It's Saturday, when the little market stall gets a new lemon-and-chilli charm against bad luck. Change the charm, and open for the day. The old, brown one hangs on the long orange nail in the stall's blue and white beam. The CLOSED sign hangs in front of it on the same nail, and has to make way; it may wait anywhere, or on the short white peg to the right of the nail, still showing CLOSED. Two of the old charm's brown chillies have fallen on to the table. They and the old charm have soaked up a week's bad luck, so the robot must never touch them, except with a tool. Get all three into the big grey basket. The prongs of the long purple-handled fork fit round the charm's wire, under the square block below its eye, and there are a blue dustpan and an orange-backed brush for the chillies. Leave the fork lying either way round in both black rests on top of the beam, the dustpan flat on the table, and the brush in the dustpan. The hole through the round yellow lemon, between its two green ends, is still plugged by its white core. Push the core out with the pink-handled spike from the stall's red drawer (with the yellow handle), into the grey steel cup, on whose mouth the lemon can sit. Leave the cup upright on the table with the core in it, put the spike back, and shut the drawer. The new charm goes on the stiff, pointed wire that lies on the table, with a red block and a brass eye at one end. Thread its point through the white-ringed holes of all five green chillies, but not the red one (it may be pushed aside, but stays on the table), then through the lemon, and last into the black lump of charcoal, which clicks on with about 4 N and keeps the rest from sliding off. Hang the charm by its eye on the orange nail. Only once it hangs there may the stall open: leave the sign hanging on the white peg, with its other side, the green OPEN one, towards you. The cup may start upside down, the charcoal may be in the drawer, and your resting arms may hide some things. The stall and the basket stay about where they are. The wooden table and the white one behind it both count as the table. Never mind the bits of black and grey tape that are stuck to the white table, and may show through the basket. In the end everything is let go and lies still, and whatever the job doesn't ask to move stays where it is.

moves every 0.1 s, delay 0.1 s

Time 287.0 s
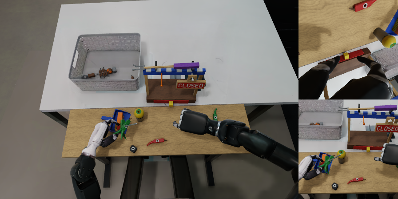C563 R522683315469585543407465503032e608648261 L458689313579549536479466592015e443704221

R533514505512499491500
R530514503509499493500
R531519500507500492500e511490488
R534520501510499491500e511490488
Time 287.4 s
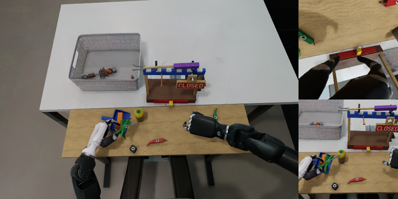C563 R533688317477580556403475496032e613644257 L458689313579549536479466592015e443704221

R531517501509499492500
R531516502509500493500
R529517501509499492500
R528519499507500493500
